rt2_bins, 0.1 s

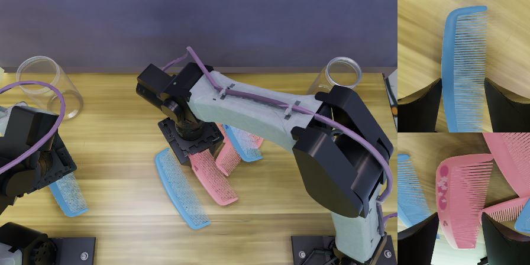R 209 -12 36, 0 -1 -100, 49 -87 1, 53. L 175 296 57, 43 25 -87, 49 -87 0, 53. Camera 2 -1 717, 36 -1 -93, -1 -100 1

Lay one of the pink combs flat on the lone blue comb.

0 128 128 128 128 128 128 129 128 128 128 128 128 128 129
